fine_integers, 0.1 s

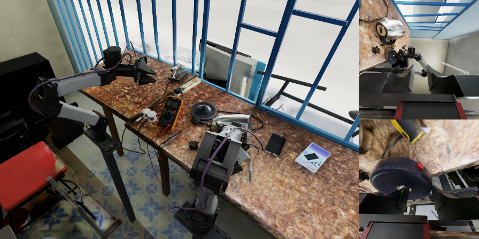R 190 -241 51, 2 1 -100, -42 -91 -2, 64. L 252 166 325, 61 -79 -4, 4 -1 100, 34. Camera -278 -458 853, 54 48 -70, 67 -75 0
18951,-24124,5081,-30572,6720,-322,6391,25203,16628,32541,15342,5467,4848,3431

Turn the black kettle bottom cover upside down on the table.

18960,-24263,3357,-30675,6743,127,2362,25207,16629,32236,15330,5652,4653,3526
